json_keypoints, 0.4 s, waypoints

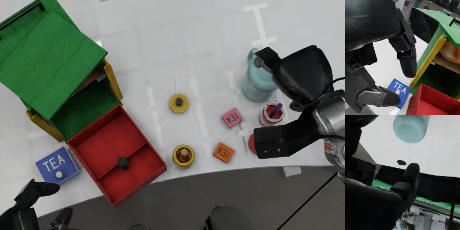R 326 -182 172, 20 8 -98, 86 47 22, 81, tips -13 39 130, -12 133 129, -47 46 60. L 204 222 171, 42 -48 -77, -90 -29 -32, 30, tips 1 -64 128, 1 -102 134, -43 -44 60. Camera 124 45 951, 23 -5 -97, -20 -98 0
{"right": {"points": [301.5, -191.7, 288.8, 282.4, -205.3, 160.7, 369.3, -158.0, 182.8], "thumb": [-13.2, 39.2, 130.5], "index": [-12.3, 132.6, 128.7], "middle": [-46.5, 45.6, 60.4]}, "left": {"points": [153.0, 279.3, 263.0, 181.2, 214.3, 163.0, 226.6, 229.0, 178.9], "thumb": [1.3, -64.5, 127.9], "index": [1.4, -101.7, 134.0], "middle": [-43.1, -43.6, 59.7]}}

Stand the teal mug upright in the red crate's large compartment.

{"right": {"points": [343.2, -158.6, 229.9, 323.3, -220.3, 113.9, 404.6, -140.0, 113.5], "thumb": [-13.7, 36.7, 130.1], "index": [-12.9, 135.1, 128.3]}, "left": {"points": [144.2, 290.7, 267.9, 174.0, 223.4, 168.9, 224.7, 241.3, 188.6], "thumb": [1.4, -65.0, 127.8], "index": [1.5, -101.2, 133.9]}}
